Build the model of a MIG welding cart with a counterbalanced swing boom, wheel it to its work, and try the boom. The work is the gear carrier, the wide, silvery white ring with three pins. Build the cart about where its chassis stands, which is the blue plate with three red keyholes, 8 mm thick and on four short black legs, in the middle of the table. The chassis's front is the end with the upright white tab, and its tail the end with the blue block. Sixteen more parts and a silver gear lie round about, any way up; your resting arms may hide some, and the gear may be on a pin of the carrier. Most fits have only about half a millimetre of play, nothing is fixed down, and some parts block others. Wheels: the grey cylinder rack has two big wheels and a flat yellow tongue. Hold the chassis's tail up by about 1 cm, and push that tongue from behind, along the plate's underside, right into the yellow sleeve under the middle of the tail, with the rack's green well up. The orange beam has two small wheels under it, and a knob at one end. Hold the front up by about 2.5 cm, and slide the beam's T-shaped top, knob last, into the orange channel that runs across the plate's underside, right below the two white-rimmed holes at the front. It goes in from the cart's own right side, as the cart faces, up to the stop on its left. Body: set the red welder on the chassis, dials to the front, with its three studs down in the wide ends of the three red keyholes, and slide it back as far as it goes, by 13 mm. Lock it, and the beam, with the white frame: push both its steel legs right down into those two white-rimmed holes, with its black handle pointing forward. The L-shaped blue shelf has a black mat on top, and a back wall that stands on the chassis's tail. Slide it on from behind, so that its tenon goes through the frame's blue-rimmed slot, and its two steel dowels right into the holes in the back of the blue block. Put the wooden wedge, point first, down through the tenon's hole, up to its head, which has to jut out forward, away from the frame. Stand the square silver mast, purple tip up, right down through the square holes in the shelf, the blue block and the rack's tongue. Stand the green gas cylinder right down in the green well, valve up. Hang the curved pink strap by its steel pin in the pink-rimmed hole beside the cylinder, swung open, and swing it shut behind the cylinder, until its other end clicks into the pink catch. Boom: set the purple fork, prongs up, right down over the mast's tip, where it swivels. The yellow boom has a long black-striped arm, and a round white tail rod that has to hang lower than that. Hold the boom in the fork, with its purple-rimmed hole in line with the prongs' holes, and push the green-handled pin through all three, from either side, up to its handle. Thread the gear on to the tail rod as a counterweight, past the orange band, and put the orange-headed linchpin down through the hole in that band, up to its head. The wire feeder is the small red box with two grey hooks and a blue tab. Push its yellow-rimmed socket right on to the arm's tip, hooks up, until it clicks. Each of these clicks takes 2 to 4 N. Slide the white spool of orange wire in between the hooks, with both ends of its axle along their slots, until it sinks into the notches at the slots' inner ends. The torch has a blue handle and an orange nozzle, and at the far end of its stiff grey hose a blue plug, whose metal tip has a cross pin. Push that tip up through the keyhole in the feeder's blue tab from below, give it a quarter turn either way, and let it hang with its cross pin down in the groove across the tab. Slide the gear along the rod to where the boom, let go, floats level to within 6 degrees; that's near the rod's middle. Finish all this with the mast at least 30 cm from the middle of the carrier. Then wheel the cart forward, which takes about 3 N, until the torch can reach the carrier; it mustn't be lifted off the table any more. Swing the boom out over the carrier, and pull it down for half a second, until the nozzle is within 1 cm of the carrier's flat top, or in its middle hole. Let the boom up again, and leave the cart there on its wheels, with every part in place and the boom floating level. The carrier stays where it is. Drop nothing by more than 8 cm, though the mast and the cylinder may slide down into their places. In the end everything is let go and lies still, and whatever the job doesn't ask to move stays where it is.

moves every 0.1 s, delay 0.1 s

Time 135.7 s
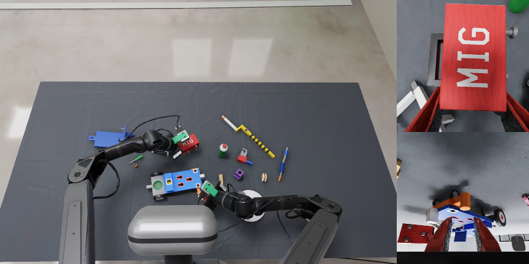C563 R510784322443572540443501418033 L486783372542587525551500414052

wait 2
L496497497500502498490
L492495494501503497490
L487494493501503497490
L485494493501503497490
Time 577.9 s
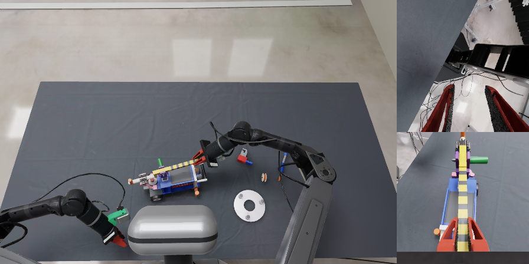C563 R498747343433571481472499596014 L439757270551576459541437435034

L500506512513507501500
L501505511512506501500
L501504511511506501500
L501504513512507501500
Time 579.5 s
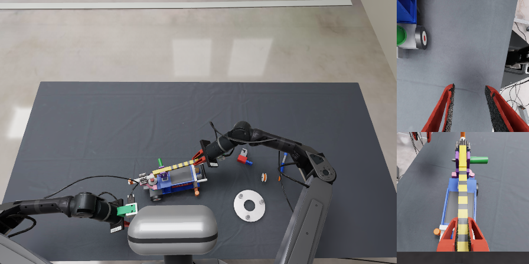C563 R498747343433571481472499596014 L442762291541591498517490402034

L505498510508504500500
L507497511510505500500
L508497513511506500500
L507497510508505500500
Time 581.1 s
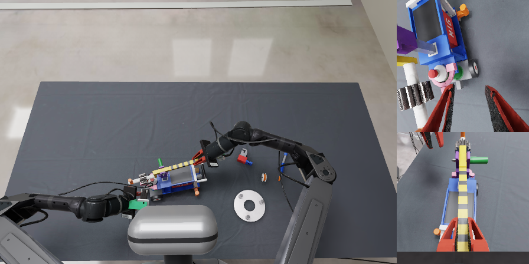C563 R498747343433571481472499596014 L454755309546583533494540408034

L508496504505503499500
L508496504505503499500
L510495505507504499500
L512494506508504499500
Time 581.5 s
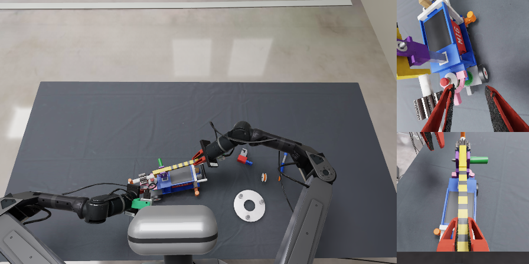C563 R498747343433571481472499596014 L457754311548580537491546412034

L513493505508504498500
L510495503506503498500
L516491506510505498500
L523486510515507497500
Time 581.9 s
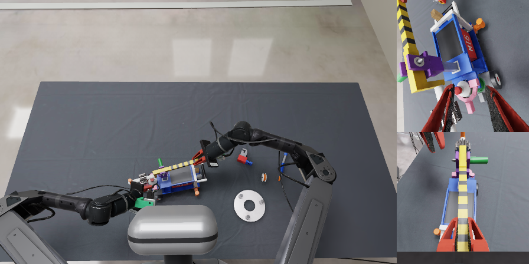C563 R498747343433571481472499596014 L461751314551574543488556418034

L530483509517508495500
L531483507517508494500
L532482505517508494500
L532482504516507494500
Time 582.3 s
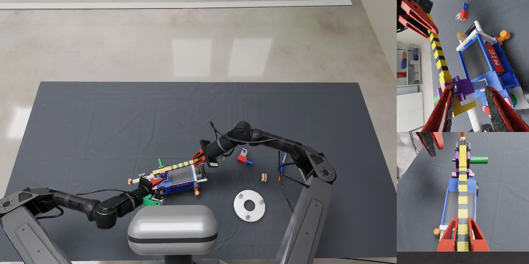C563 R498747343433571481472499596014 L472743320560557556484577438034

L532481502516505492500
L531481502517504491500
L529485501516502491500
L527487501515501491500
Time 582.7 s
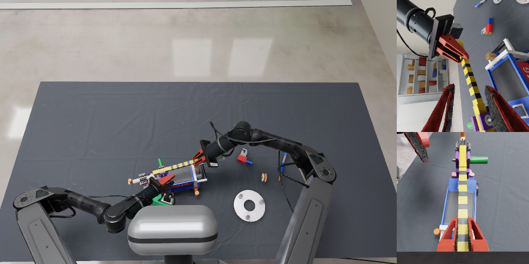C563 R498747343433571481472499596014 L482735322568538563489590458034

L518494500509500494500
L510500499503500497500
L504501500502499498500
L502501502503498498500
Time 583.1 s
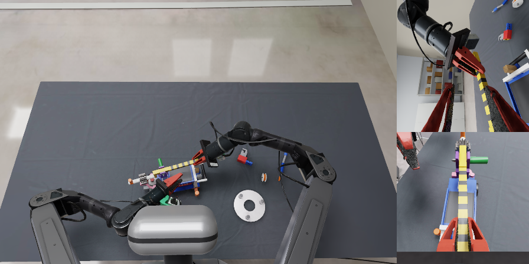C563 R498747343433571481472499596014 L489730323571521567497596473034

L502502501
L503502501501499499500
L503499502502499499500
L502500502502499499500
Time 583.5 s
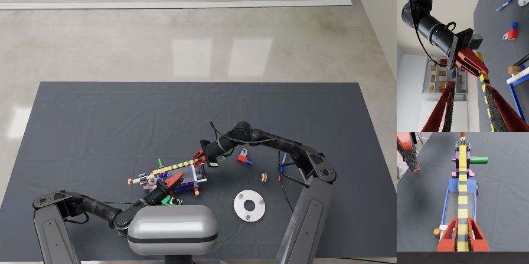C563 R498747343433571481472499596014 L490730323570518569499597476034

L502500501503499499500
L502501501
L503501501502499498500
L502499502502499498500
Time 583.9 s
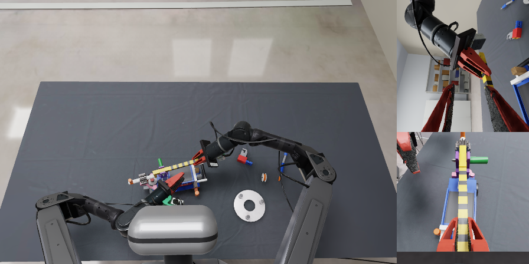C563 R498747343433571481472499596014 L491729324569514570501598480034

L502501501502499499500
hold
L502501500
hold
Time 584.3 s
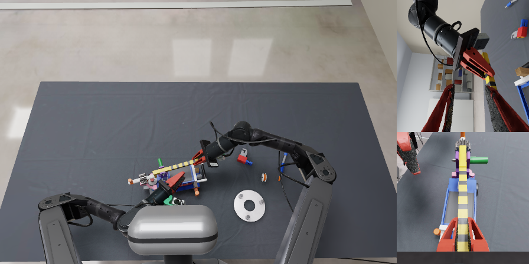C563 R498747343433571481472499596014 L491729324569512572502598482034

hold
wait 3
L500504505505495498500
L501508509511490496500
L502513504506493496500
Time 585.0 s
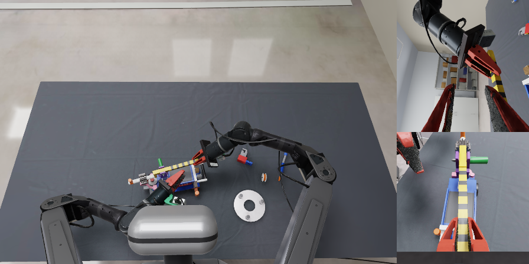C563 R498747343433571481472499596014 L491728326565505575504599490034

L502517500500496498500
L498513502501496500500
L498513503502495501500
L498514502501495501500
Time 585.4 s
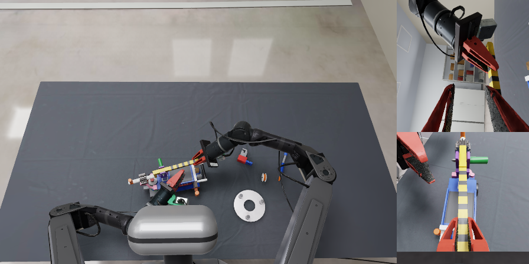C563 R498747343433571481472499596014 L490733328559500581507600496034

L499512502501496500500
L499510502501497500500
L499510502501497500500
L499508501
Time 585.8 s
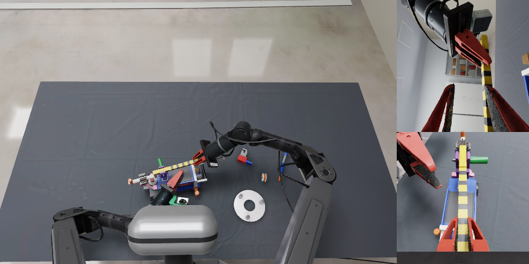C563 R498747343433571481472499596014 L490737329555498584506600498034

L499507501500498501500
L499506501
L499506501
L499506500500499500500
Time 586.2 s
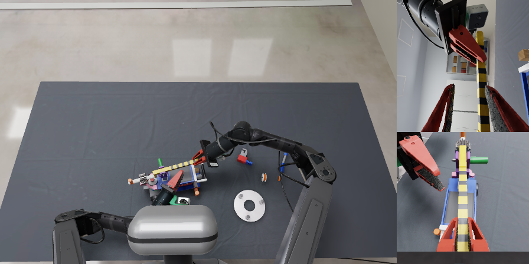C563 R498747343433571481472499596014 L489739330553498585505600499034

L499506500
L499506500500498501500
L499504500
L500503500
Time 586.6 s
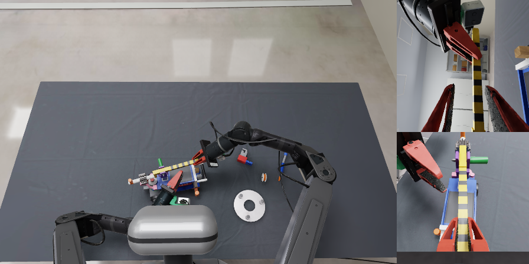C563 R498747343433571481472499596014 L489741330551498586504600500034

L499503501
L499503501
L498504501500499500500
L499504500
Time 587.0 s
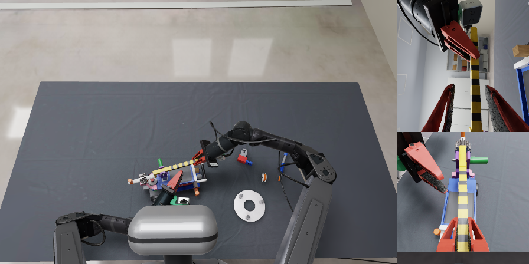C563 R498747343433571481472499596014 L488742331550498586503600500034

L499504500
L499503500499499500500
L499503500
L500503500
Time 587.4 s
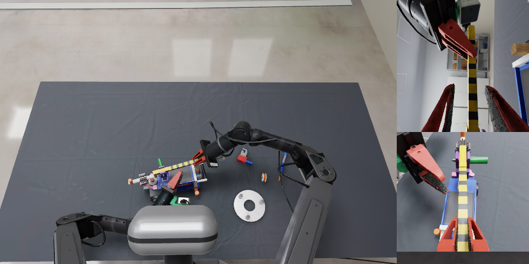C563 R498747343433571481472499596014 L488743331550498587503600500034

L500503500500499500500
L499503500
L500503500
L499502500
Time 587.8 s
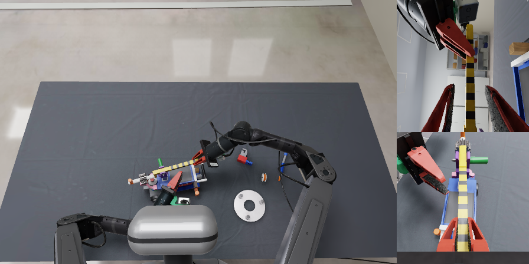C563 R498747343433571481472499596014 L488744331549498587503600500034

L500501500
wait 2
L502501504
L503500507
L505499509
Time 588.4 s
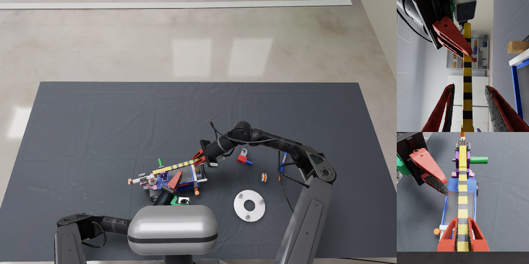C563 R498747343433571481472499596014 L488745331548499588503600500034

L505498509
L505498508
L504497506
L505497505
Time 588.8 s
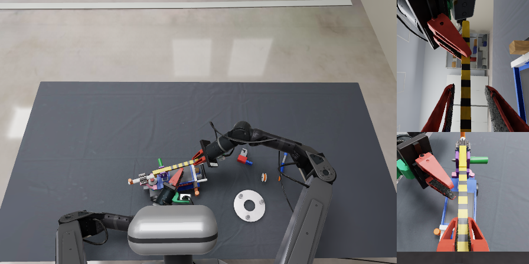C563 R498747343433571481472499596014 L489746334548499588503600500034

L504498505
L504498505
L504498505
L504498505
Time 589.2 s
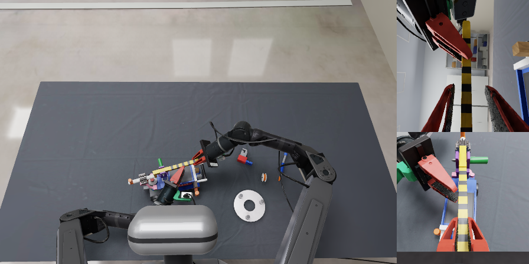C563 R498747343433571481472499596014 L490745336548499588503600500034

L504498504
L503498503
L503498503
L503499503
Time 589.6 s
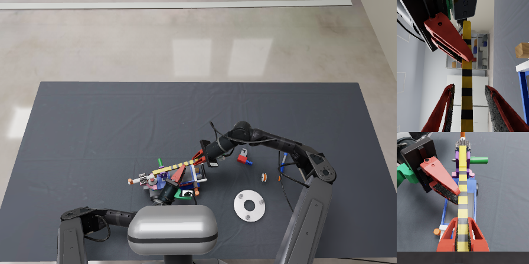C563 R498747343433571481472499596014 L491745338548499588503600500034

L503498503
L503498503
L503498503
L502499502
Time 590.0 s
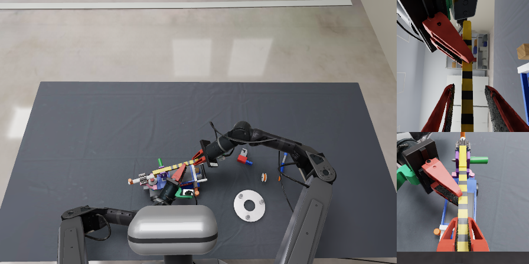C563 R498747343433571481472499596014 L491745339548499588503600500034

L502499502
L502498503
L503498503
L503498502
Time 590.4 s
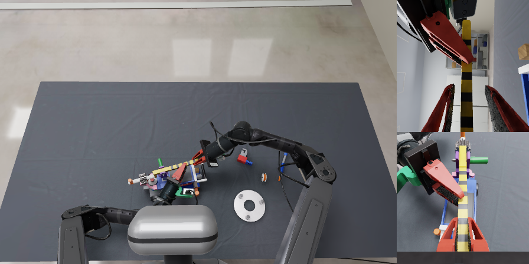C563 R498747343433571481472499596014 L492745339548499588503600500034

L503498502
L502499502
L502498502
L502498501
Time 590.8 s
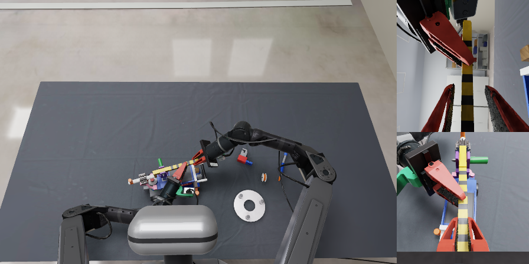C563 R498747343433571481472499596014 L492745340548499588503600500034

L501498501499500500465
L501499500499500500465
L501498500500501500479
L501500500500501500489
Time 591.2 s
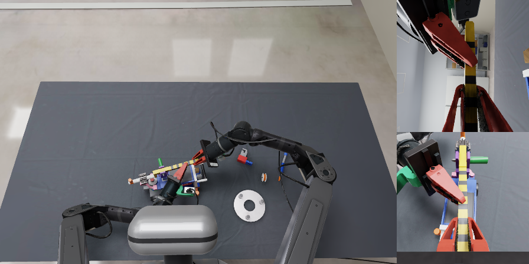C563 R498747343433571481472500596014 L493744340548499588503600500012

L500501500499500500488
L500501500499500500489
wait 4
R500500500500500500524
R501500500500500500524
R500500500500500500519
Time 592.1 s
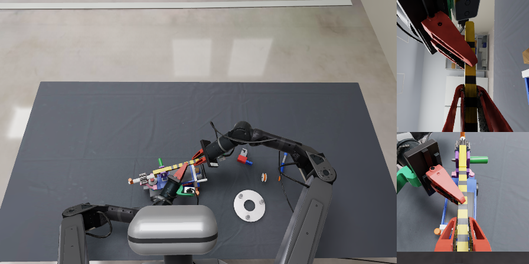C563 R499747343433571481473500596017 L493745340549499587503600499012

hold
hold
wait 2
R505495501
R509490503
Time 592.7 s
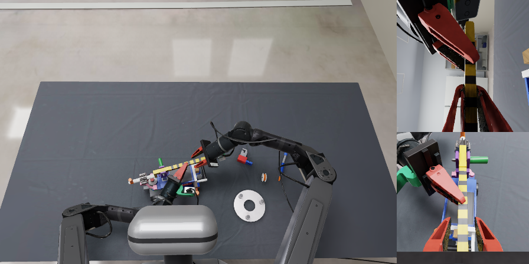C563 R499747343433571481472500596036 L493745340549499587503600499012

R513481504
R516474506
R513463506
R509457505
